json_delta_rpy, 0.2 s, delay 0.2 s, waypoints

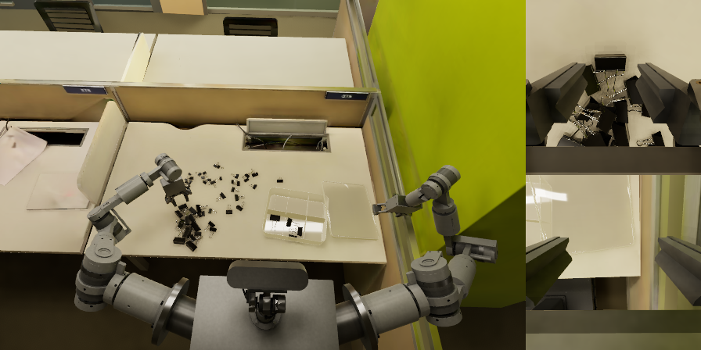R 402 -478 272, 24 3 -97, -4 -100 -4, 74. L 528 418 72, 0 0 -100, 49 -87 0, 48. Camera -178 8 1437, 54 1 -84, 4 -100 1

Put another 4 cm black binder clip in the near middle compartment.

{"right": {"position": {"x": 0.2, "y": 0.3, "z": 0.1}, "rotation": {"roll": 0.0, "pitch": -0.1, "yaw": 0.0}}, "left": {"position": {"x": 0.0, "y": 0.0, "z": -8.0}, "rotation": {"roll": 0.2, "pitch": -0.2, "yaw": 0.2}, "grip": 0.63}}
